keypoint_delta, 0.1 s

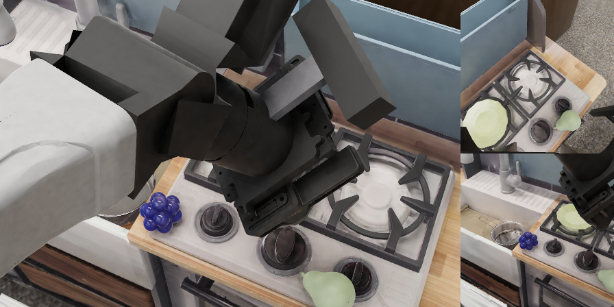R 45 469 264, 61 76 23, 32 3 -95, 55. Camera 606, 0 84 54, 100 0 0

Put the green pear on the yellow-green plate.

R511525494512511474487506458
